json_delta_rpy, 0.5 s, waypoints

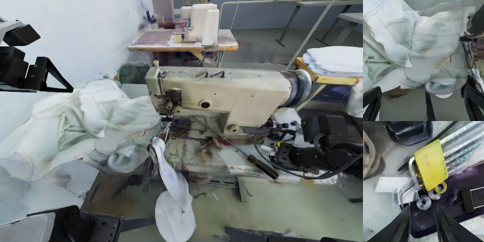R 264 -340 30, 39 -14 -91, -35 -94 -1, 34. L 271 354 322, 49 -1 -87, 0 -100 1, 98. Camera 61 5 476, 62 9 -78, 9 -100 -5

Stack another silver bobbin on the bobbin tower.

{"right": {"position": {"x": 0.3, "y": -1.4, "z": -1.1}, "rotation": {"roll": -0.3, "pitch": -0.4, "yaw": 0.0}, "grip": 0.35}, "left": {"position": {"x": 0.0, "y": -0.1, "z": 0.0}}}
